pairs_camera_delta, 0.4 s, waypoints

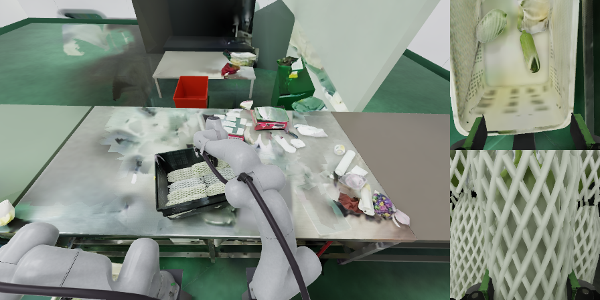R -86 103 1179, -8 81 58, -36 -57 74, 68. L -804 753 1001, -17 65 74, 8 -74 66, 88. Camera 1099, 2 -67 -74

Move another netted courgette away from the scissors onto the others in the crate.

R: position x=-142 y=+58 z=-59 rotation rx=-13.6 ry=+5.6 rz=+0.7 grip=-40 | L: position x=+0 y=+0 z=+0
